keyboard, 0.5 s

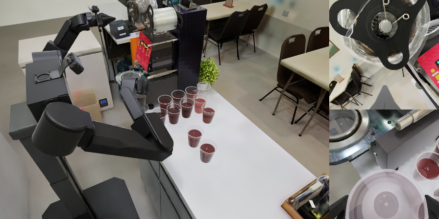R -135 648 898, 11 68 72, 99 1 -16, 86. L -283 394 1204, 95 0 32, 25 61 -76, 0. Camera 882, 0 66 75, 100 0 0

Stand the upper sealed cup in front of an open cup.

R> r1 w1 x2
